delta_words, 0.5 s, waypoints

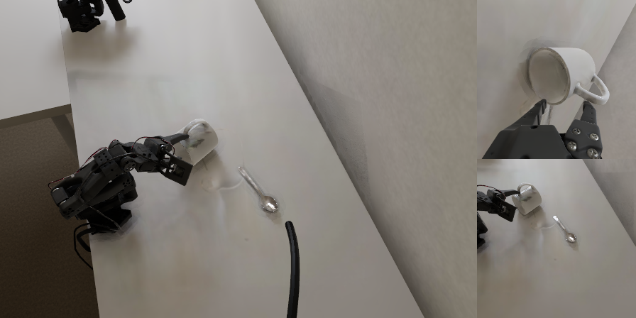R -125 763 508, 61 66 44, 35 -72 60, 46. Camera 845, 0 84 54, 100 -1 0

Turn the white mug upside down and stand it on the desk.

R left 3 up 12 away 3 tipnear 21 ccw 21 tipright 11 open 1
